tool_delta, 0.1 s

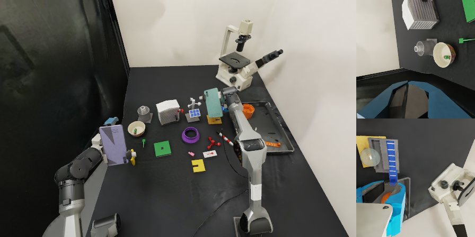R 295 731 737, 22 81 54, -4 -55 83, 30. L -261 590 444, 17 47 87, -8 88 -46, 48. Camera 858, -1 75 66, 100 1 0

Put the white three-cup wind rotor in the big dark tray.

R499496497502499499501 L500500500500500500501
